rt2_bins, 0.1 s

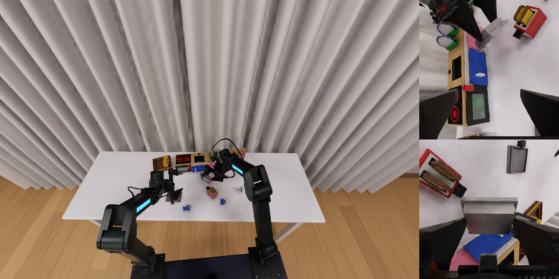R 415 -22 107, 4 66 -75, 9 74 66, 64. L 370 124 160, 56 -56 -61, -71 6 -70, 81. Camera -112 -5 1016, 68 -4 -73, -6 -100 0

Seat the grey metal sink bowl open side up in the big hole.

0 126 135 131 138 136 121 103 128 128 128 128 128 128 5
